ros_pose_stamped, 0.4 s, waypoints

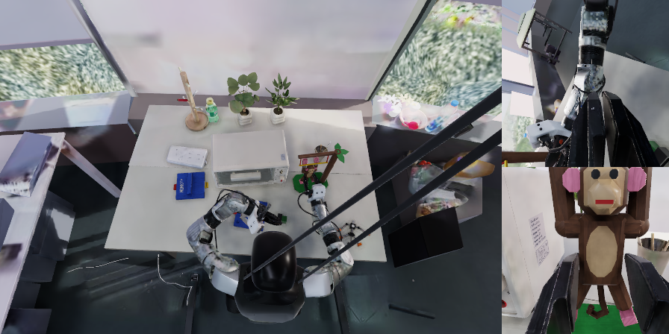R 425 -162 118, 97 22 9, 22 -98 0, 32. L 191 -27 220, -26 -89 -37, -44 45 -78, 0. Camera -84 47 1137, 47 3 -88, 5 -100 -1
right_pose: {position: {x: 0.4252, y: -0.1619, z: 0.1180}, orientation: {x: -0.669, y: -0.075, z: -0.735, w: 0.081}}
right_gripper: {position: 0.0318}
left_pose: {position: {x: 0.1906, y: -0.0273, z: 0.2201}, orientation: {x: 0.120, y: -0.818, z: 0.511, w: 0.235}}
left_gripper: {position: 0.0000}

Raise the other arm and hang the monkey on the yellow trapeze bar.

right_pose: {position: {x: 0.4194, y: -0.1642, z: 0.1133}, orientation: {x: -0.670, y: -0.070, z: -0.735, w: 0.080}}
right_gripper: {position: 0.0000}
left_pose: {position: {x: 0.1905, y: -0.0275, z: 0.2200}, orientation: {x: 0.120, y: -0.818, z: 0.511, w: 0.235}}
